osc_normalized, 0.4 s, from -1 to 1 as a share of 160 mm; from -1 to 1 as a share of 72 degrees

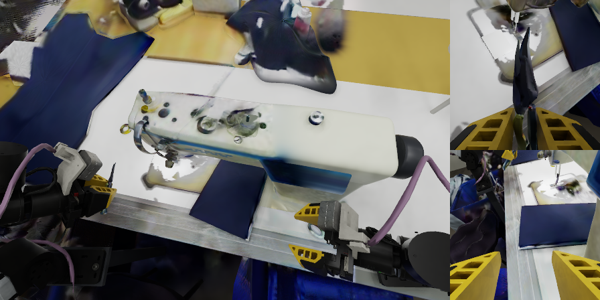R 69 -113 146, 24 86 -45, 93 -34 -16, 51. L 157 277 116, 34 -55 -76, -67 -71 21, 19. Camera 56 4 563, 39 4 -92, 0 -100 -4

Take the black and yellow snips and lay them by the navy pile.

[-0.041, -0.302, -0.202, -0.133, 0.074, -0.100, -0.09, 0.475, 0.531, -0.238, 0.246, 0.161, 0.303, 0.83]
